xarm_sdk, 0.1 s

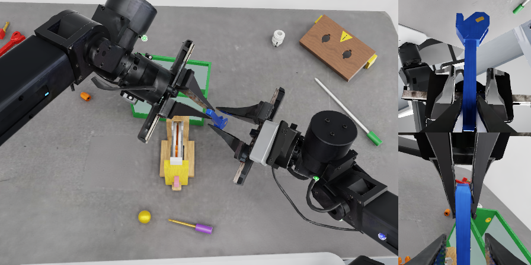R 276 -67 220, 53 83 -15, 81 -45 37, 28. L 274 -44 248, -20 -82 -53, 83 -43 35, 10. Camera 1 4 704, 46 -7 -89, -4 -100 5
right.set_servo_cartesian([275.7, -66.9, 219.6, 112.5, -66.6, 126.6])
right.set_gripper_position(208)
left.set_servo_cartesian([274.3, -43.8, 248.4, 146.5, 50.1, 35.5])
left.set_gripper_position(73)

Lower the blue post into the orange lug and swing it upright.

right.set_servo_cartesian([278.0, -62.9, 217.9, 113.5, -66.6, 125.7])
right.set_gripper_position(0)
left.set_servo_cartesian([274.2, -43.6, 248.3, 146.6, 50.1, 35.5])
left.set_gripper_position(0)
